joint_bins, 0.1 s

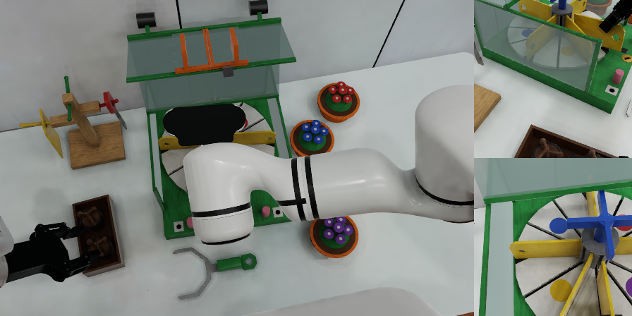R joints 78 119 -146 -64 40 76 95, 390 7 85, 43 -5 -90, -11 -99 0, 3. L joints -24 -62 155 73 20 33 -69, 327 238 82, 30 -60 -74, -89 -45 0, 42. Camera 103 35 782, 42 -8 -90, -19 -98 0

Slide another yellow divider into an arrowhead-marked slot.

132 128 124 130 132 126 131 0 128 128 128 128 128 128 128 168
